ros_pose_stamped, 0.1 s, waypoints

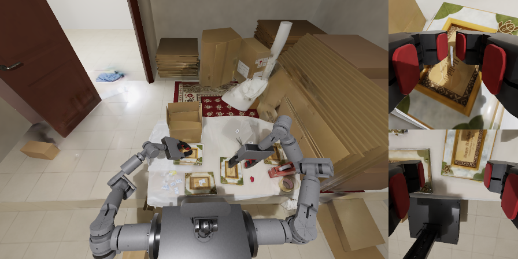R 416 -297 259, 13 16 -98, 2 -99 -15, 106. L 654 41 89, 35 -62 -70, -93 -30 -20, 20. Camera -81 49 1256, 64 -4 -77, -4 -100 2
right_pose: {position: {x: 0.4156, y: -0.2971, z: 0.2586}, orientation: {x: -0.995, y: -0.004, z: -0.068, w: 0.078}}
right_gripper: {position: 0.1060}
left_pose: {position: {x: 0.6541, y: 0.0410, z: 0.0891}, orientation: {x: 0.722, y: -0.574, z: 0.357, w: 0.146}}
left_gripper: {position: 0.0198}

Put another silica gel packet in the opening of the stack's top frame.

right_pose: {position: {x: 0.4138, y: -0.2955, z: 0.2564}, orientation: {x: -0.995, y: -0.008, z: -0.070, w: 0.073}}
right_gripper: {position: 0.1059}
left_pose: {position: {x: 0.6458, y: 0.0383, z: 0.0996}, orientation: {x: 0.722, y: -0.576, z: 0.355, w: 0.145}}
left_gripper: {position: 0.0321}
